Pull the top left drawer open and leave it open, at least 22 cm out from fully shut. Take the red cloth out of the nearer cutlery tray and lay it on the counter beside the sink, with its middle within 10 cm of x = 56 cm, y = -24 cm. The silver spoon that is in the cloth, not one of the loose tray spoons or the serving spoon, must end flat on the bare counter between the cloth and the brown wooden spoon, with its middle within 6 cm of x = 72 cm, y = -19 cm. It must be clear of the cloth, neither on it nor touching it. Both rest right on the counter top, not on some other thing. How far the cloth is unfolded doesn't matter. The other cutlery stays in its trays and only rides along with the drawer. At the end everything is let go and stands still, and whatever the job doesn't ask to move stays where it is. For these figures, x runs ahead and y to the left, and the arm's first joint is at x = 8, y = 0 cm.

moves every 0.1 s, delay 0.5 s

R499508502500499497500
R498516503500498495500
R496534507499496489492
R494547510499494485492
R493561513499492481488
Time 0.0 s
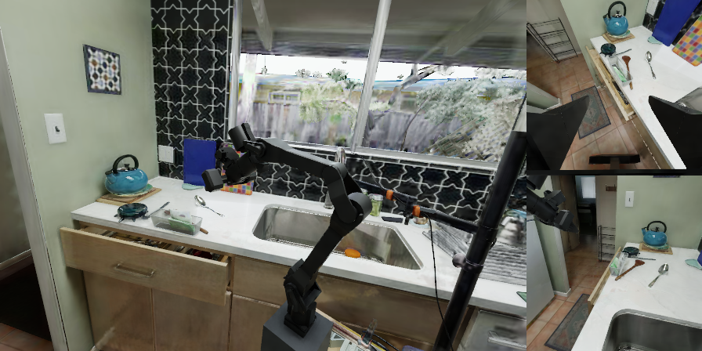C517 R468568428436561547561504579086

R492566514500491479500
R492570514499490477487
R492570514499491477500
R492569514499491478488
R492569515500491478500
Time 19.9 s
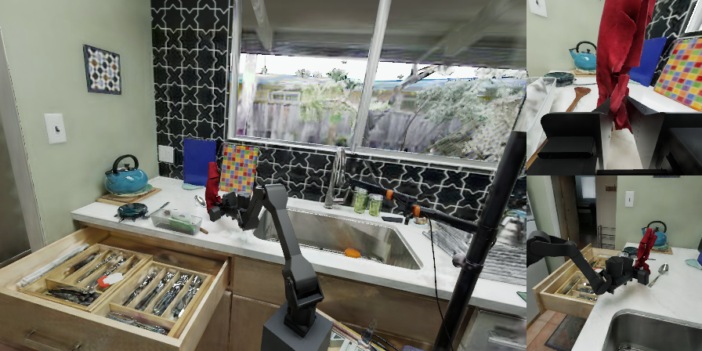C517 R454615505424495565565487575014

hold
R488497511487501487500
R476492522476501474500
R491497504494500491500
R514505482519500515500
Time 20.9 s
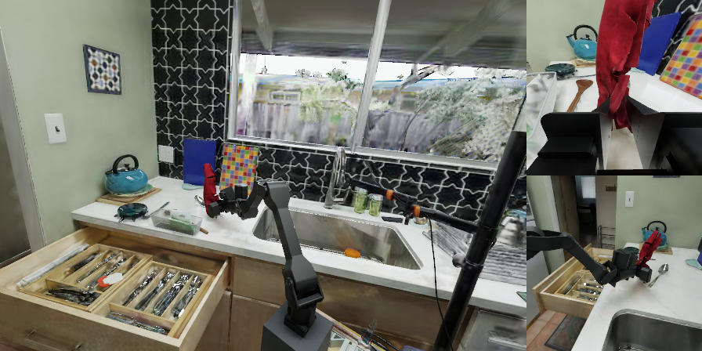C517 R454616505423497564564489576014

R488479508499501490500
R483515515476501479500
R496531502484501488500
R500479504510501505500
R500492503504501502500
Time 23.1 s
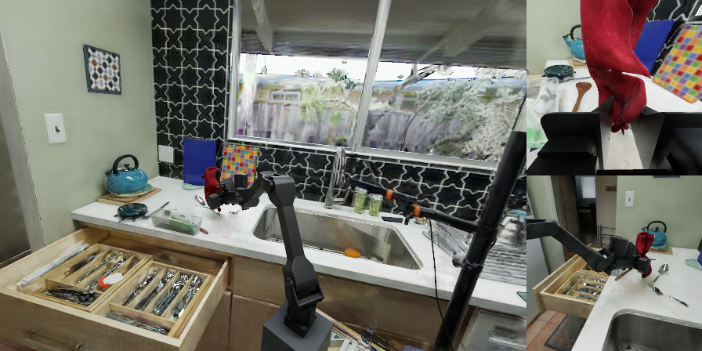C517 R456604503432530567569493572014

R522499488473513492500
R514499492482509495500
R510499495489506497500
R505500498496503499500
R502501499
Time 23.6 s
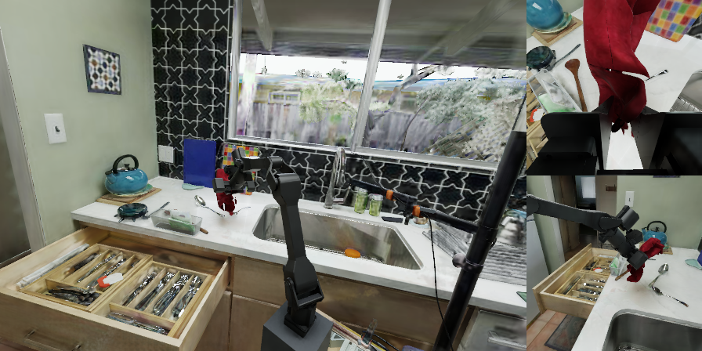C517 R470600496462577551588514545014

hold
hold
hold
R503502499498503499500
R506505498496507499500
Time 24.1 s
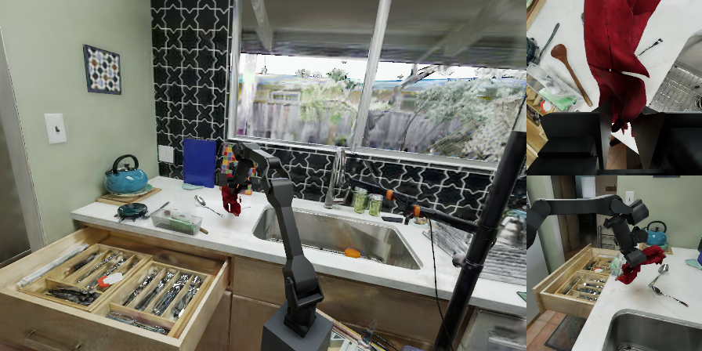C517 R474599493470587539592517534014

R512511496492513500500
R516517494489517500500
R518526488484520500500
R517530483480520501500
R512535477480516503500
R507536474481511505500
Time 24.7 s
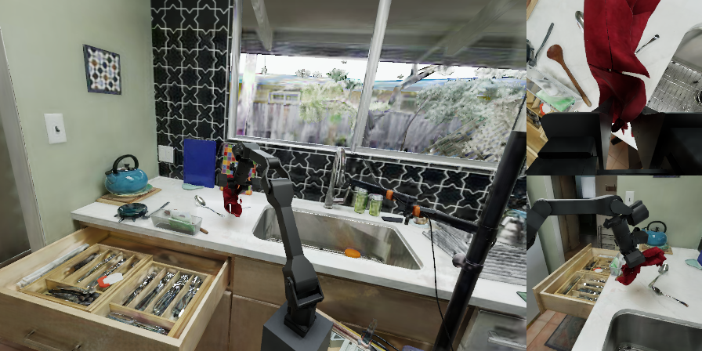C517 R476601492473588538595517528014

R502535474486506506500
R499531475489503507500
R497525480493502505500
R498519486496501503500
R499510492
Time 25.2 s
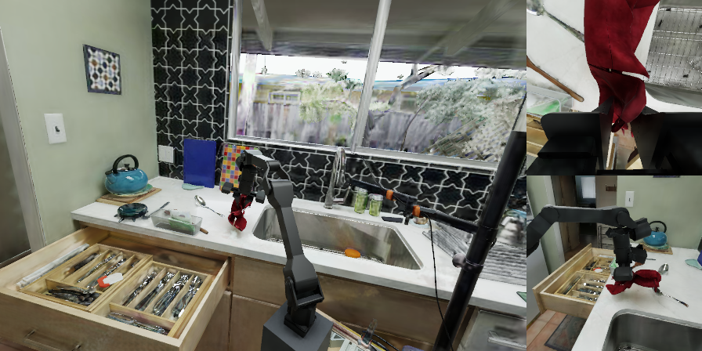C517 R484616483481597516597521490014

R499507495
R499504497
R500502499
hold
hold
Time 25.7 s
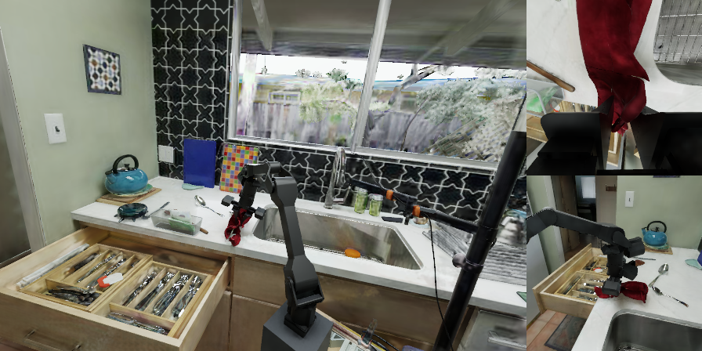C517 R483626474474596506595526484014

hold
hold
hold
hold
R501500501500500500526
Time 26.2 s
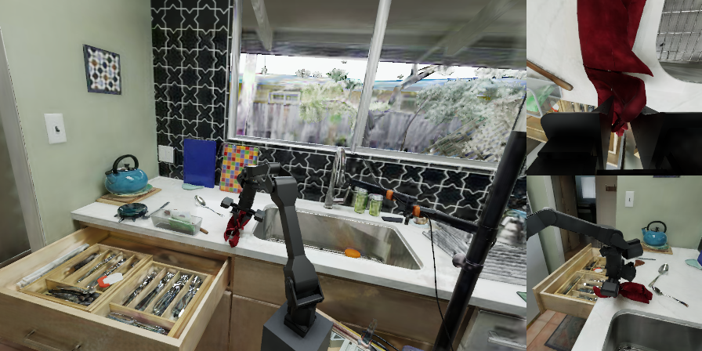C517 R483627473474596506595527484014

R500500500500500500526
R500500500500500501515
hold
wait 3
R502491500
R503483500501499499500
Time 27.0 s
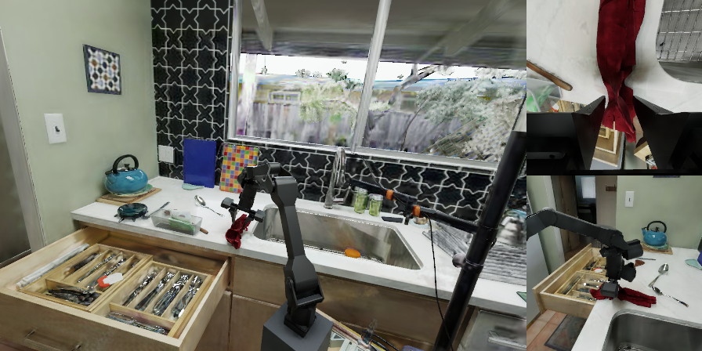C517 R483628473474596505595527484039

R503467507508495496500
R503457512514491493500
R499456518520486490500
R496459522524483488500
R495473518519486489500
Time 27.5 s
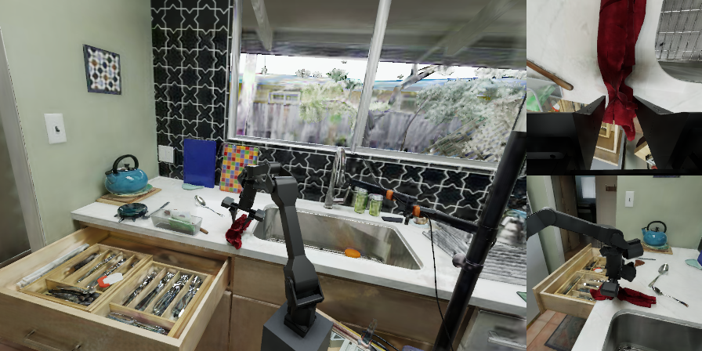C517 R484625473474596505595527484039

R496482512513491493500
R499492506506496497500
R500498502
hold
hold
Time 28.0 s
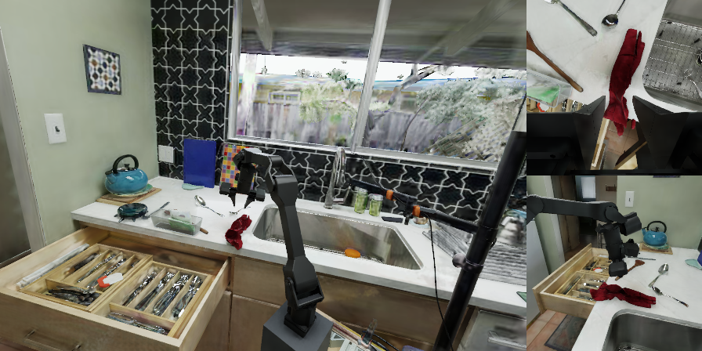C517 R483607481484595528598514511039

hold
hold
R499503506502501500500
R497505512504501500500
R495511524508501500506
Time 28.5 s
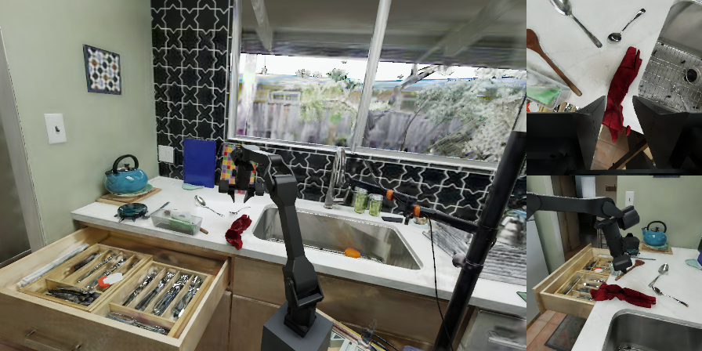C517 R482604483485593535598509518039

R492517534511502500506
R490522544514503500510
R489525549516503499506
R489525552517503500510
R489525552517503500506
R490521546516502500508
R490519541514502499500
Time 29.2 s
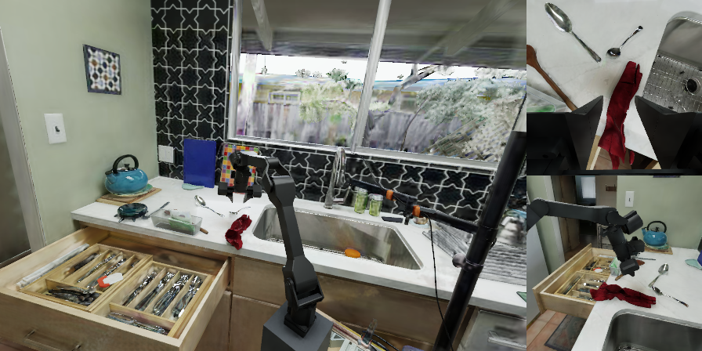C517 R479610497486586549599507516047

R492512528510501500505
R496508519506501500500
R498503508
R499502502
R499501499
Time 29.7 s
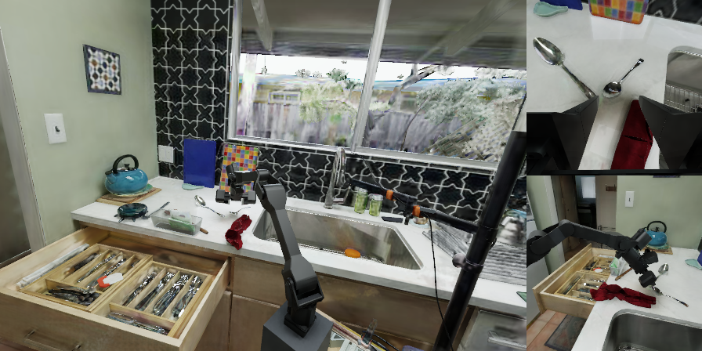C517 R474623521489569571599502513061

hold
hold
hold
hold
hold
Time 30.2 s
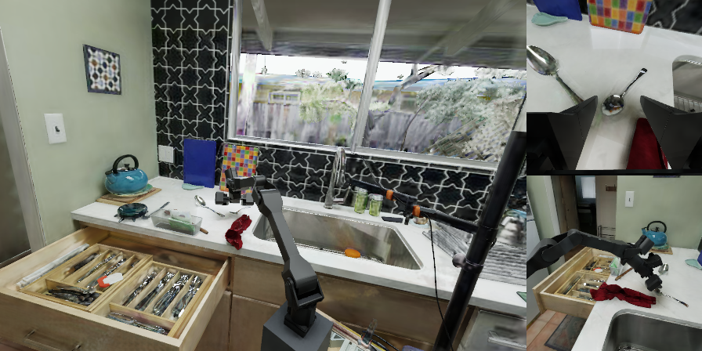C517 R473625526490566575599501513062

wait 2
R500504502
R498508504
R497516508
R494524509
R496525509
R496524507
R499517505
R500512503
R500507502
R500506501
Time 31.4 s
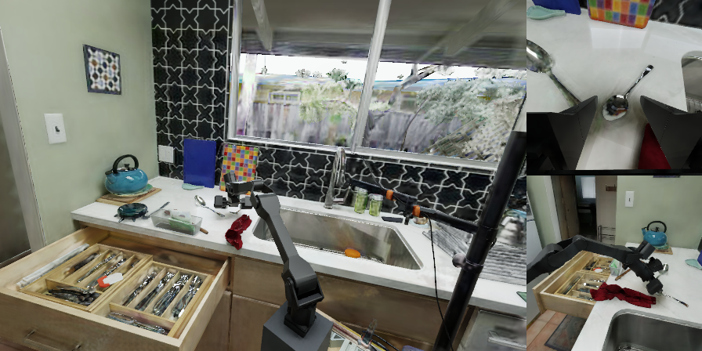C517 R471632528490566575599501513062

R499502500500500500494
R500501500500500500494
R501501500500500500489
R500501499500500500489
R499501500500500500489
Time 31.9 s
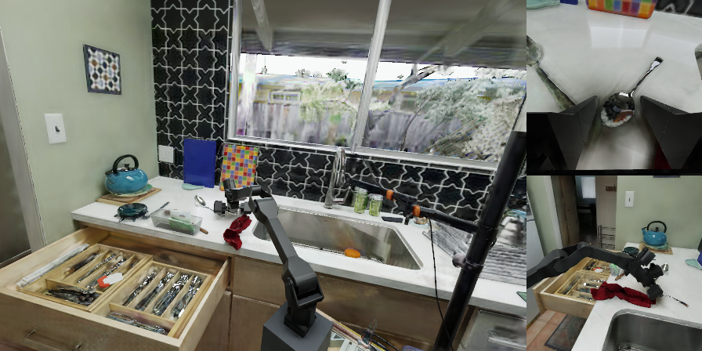C517 R471639530490565575599501512062

R501503500500500500489
R500500500500500500494
R501501500500500500489
R499500500500500500489
R500500500500500500494
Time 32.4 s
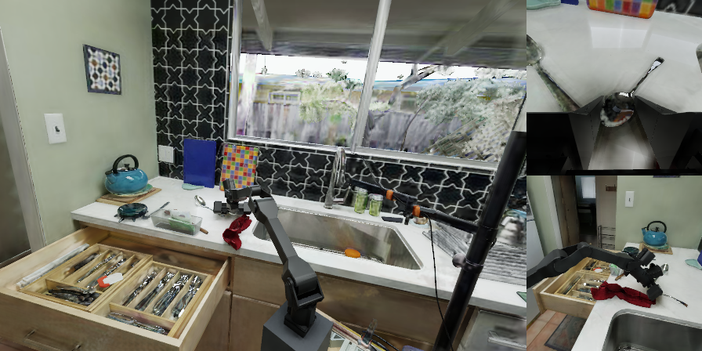C517 R470639530489565575599501513043

R499501499500500500491
R501501500500500500494
R500500500500500500494
R501501500500500500494
R499501499500500500505
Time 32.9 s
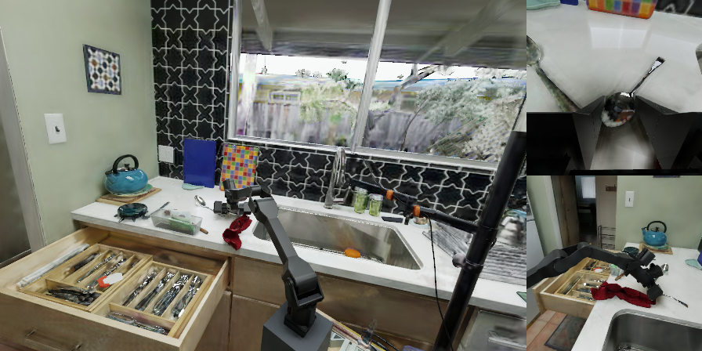C517 R470639530490565575599501513039

hold
hold
hold
hold
hold
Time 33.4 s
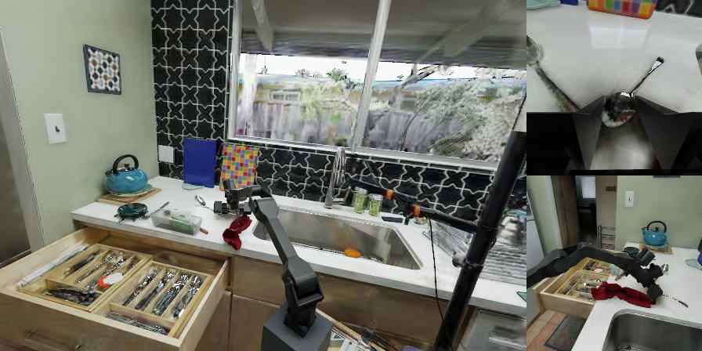C517 R471639530490565576599501512040

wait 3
R500495500
R501489500
R499477497500498500500
R497465496501496500500
R490465488500486498500
R484469482500477496500
R475480472500466494500
R472486466500460493500
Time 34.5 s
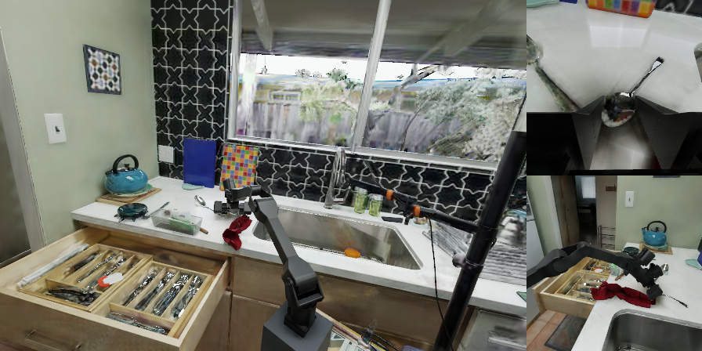C517 R471637529490566574599501513040

R471496459500456493500
R471501455500456493500
R475510457500462494500
R479517460500467494500
R486521474500478497500
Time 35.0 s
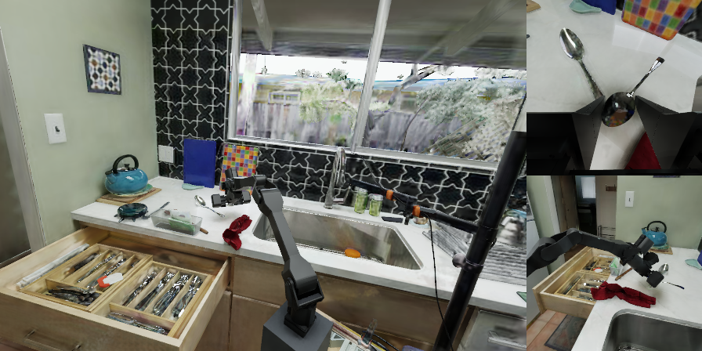C517 R464625520468568566588496547040

R492522485500487498500
R497519495500495500500
R499516499
R499509501
R499504500
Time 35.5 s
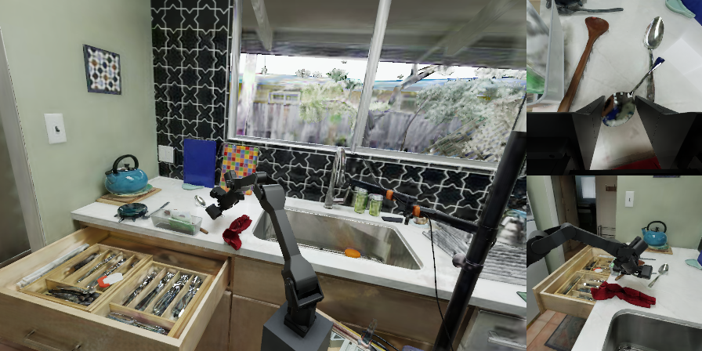C517 R451631498440574530536491593040

hold
hold
R500497501
hold
hold
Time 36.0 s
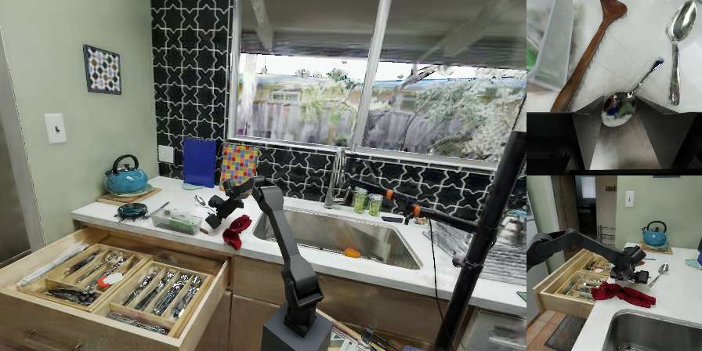C517 R451639496439574527533492594040

hold
hold
hold
R500499500501500500518
R501500501501500500518
R500500500500500500511
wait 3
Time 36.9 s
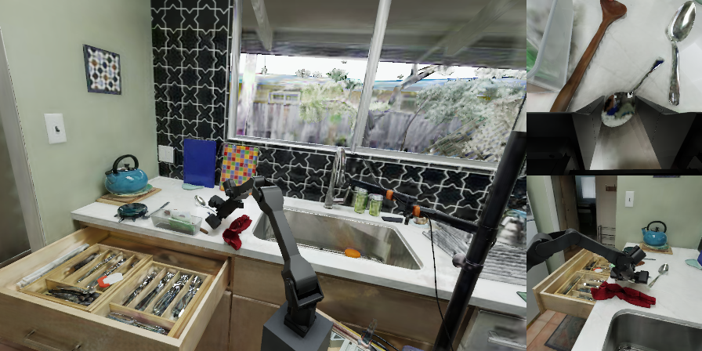C517 R451639497439574528533492594043

hold
R501495500
R503489499
R508476497499503499500
R512465495498506499500
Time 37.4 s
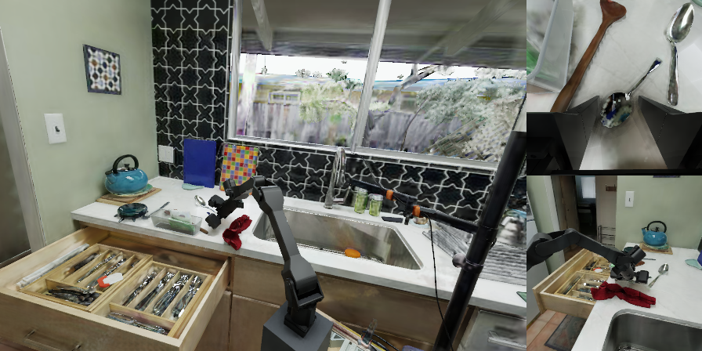C517 R451638497439574528533492594056

R520457491493516497500
R527455488489525496500
R532457487487532495500
R532459487487534495500
R525471490490526496500
R517481493493517497500
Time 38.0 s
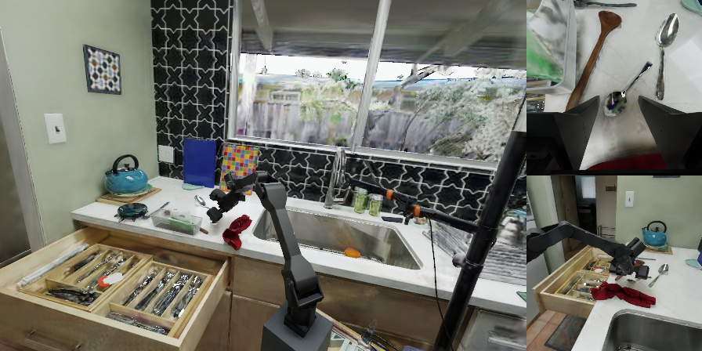C517 R455626494443576530541495591056

R507493497497507499500
R501498499
hold
hold
hold
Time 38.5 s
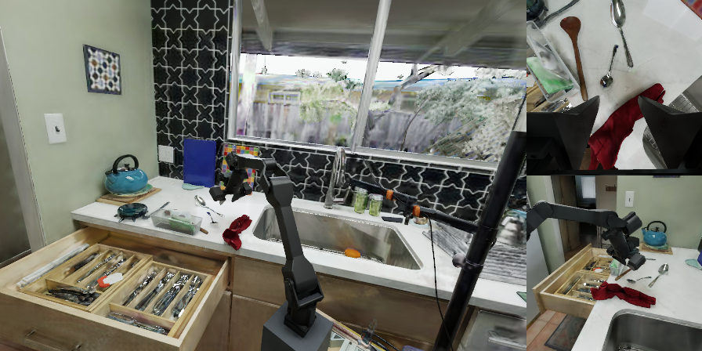C517 R468608490467587537578503563056

hold
hold
hold
hold
hold
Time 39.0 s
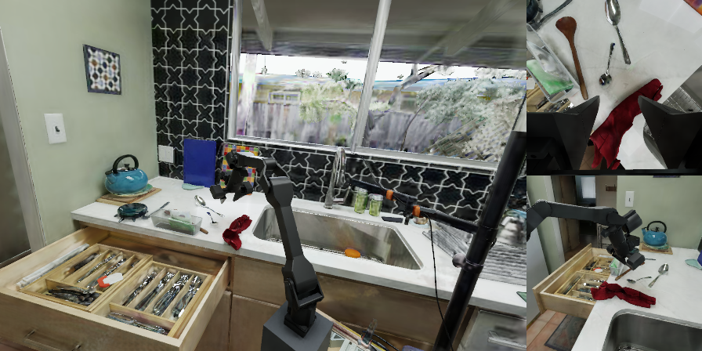C517 R469608490468587537580504560056

hold
hold
hold
hold
hold
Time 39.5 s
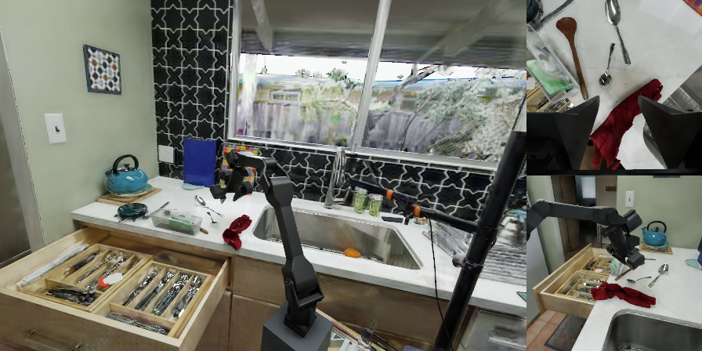C517 R469608490468587537580503560056

hold
hold
hold
hold
hold
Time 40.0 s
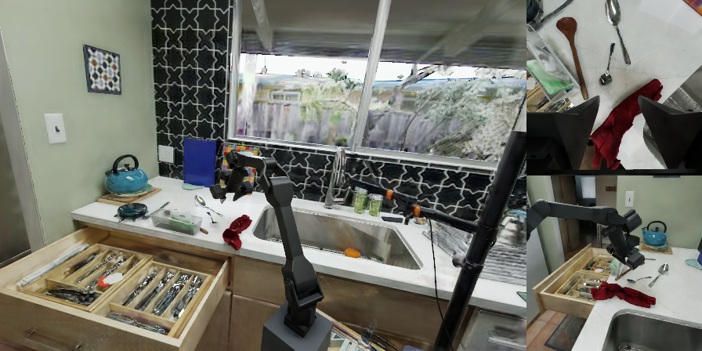C517 R469608490468587537580503560056

done
